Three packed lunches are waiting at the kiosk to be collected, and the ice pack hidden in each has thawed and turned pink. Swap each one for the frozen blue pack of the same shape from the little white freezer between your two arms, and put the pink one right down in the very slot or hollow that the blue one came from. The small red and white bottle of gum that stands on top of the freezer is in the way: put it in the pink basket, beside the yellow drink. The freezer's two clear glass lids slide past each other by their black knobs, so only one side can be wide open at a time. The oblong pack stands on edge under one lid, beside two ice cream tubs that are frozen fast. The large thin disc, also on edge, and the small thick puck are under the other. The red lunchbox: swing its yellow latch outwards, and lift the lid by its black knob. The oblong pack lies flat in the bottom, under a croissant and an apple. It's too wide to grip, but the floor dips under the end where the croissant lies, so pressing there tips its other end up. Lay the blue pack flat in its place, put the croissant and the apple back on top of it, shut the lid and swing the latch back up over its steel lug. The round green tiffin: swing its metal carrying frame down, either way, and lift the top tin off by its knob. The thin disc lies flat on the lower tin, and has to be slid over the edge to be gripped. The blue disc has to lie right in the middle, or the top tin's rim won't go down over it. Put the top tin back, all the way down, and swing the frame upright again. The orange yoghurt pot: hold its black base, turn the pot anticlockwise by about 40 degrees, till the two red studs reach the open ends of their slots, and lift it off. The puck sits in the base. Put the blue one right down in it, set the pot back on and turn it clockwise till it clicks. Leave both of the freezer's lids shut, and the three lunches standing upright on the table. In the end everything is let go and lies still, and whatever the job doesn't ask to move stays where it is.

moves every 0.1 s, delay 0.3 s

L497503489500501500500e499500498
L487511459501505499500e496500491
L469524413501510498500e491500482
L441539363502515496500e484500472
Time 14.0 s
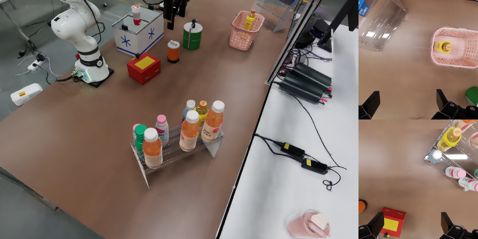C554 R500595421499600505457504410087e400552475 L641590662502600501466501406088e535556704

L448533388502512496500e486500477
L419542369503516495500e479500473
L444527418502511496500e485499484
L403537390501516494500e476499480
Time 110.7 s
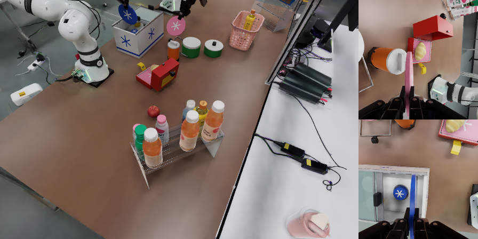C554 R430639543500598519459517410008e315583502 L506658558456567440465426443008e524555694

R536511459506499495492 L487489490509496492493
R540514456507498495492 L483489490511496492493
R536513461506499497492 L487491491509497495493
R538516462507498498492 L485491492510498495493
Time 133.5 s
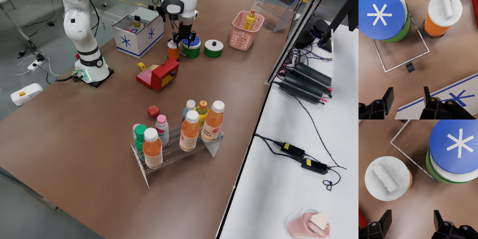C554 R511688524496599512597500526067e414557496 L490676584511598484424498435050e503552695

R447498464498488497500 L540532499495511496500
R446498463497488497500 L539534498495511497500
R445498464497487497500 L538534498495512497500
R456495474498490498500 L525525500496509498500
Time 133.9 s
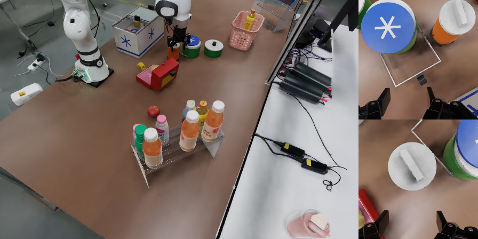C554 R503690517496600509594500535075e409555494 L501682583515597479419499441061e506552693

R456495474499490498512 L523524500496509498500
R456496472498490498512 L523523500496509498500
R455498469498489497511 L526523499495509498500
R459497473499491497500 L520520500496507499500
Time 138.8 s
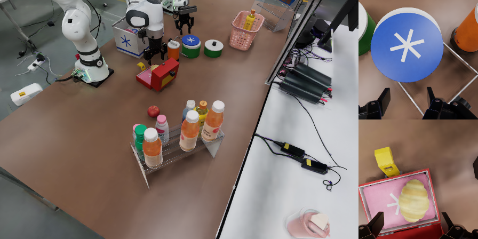C554 R472697495499600500581501559087e388549488 L520697582515594469410500456061e517558683

R499533504501503499500 L501512486
R499528503 L501511485
R500522503 L501511486
R502515503 L501511487
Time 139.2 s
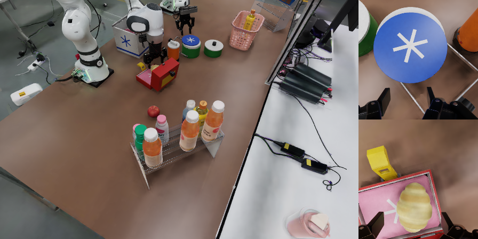C554 R471704495498600500582502557087e395550489 L521698582515594470410500456061e517558683

R503508503 L502511486
R503503503 L503511484
R503501502501501497500 L504511483
R503500502501501497500 L504510484
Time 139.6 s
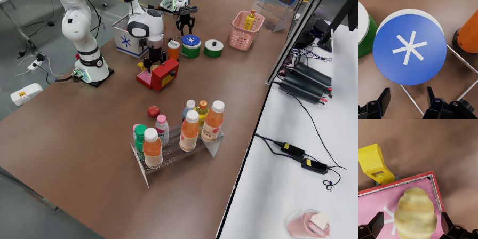C554 R470711495497600499583503556087e402552490 L522698581515594469410500456061e518558682

R503501502 L504509485
R501501502 L505508486
R499502501 L504507488
R497502499 L503507490
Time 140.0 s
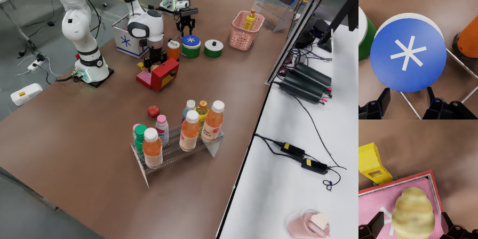C554 R472711496498600500583501555087e403552490 L522699578515594469411499455061e519560681

R497501498 L502508492
R498500498 L501508493
L501508494
L501507494
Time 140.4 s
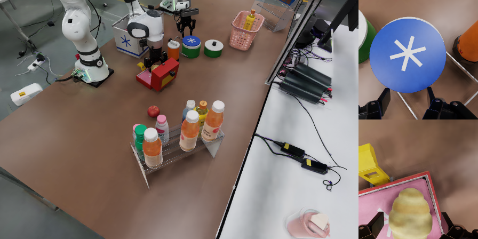C554 R472711496499600500583500555087e403552490 L523699576515594469411499455061e519560680

L501505495
L501503497
hold
hold
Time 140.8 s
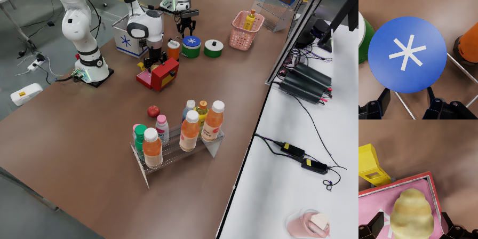C554 R471712496499600500583500555087e403553490 L523700575515594469411499455061e520561678

L500497501
L500497501
L500497501
L500497501
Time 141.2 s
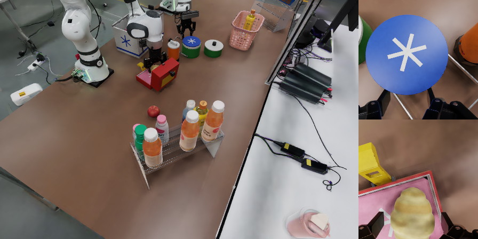C554 R471712496499600500583500555087e403553490 L523701575515594470410500456061e521562677

L500497501
L500497501
L500497501
L500497501
R500499500500500500460 L500497501
R500499500500500500460 L500497501
R500499500500500500460 L500497501
R500499500500500500460 L500497501
R500499500500500500460 L500497501
R500499500500500500460 L500497501
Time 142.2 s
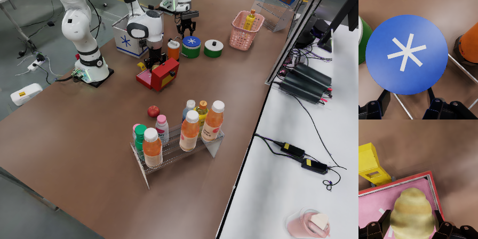C554 R471711496499600500583500555063e403553490 L523701575515594470410500456061e521562677

R500499500500500500460 L500497501
hold
hold
hold
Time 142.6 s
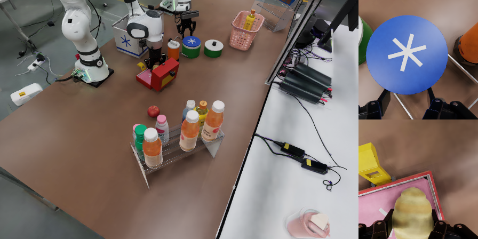C554 R471711496499600500583500555057e403552490 L524701575515594469410500456061e521562677

L499502501
R500489500 L496500507
R500479500 L493496513
R505457498 L494480515501500501494
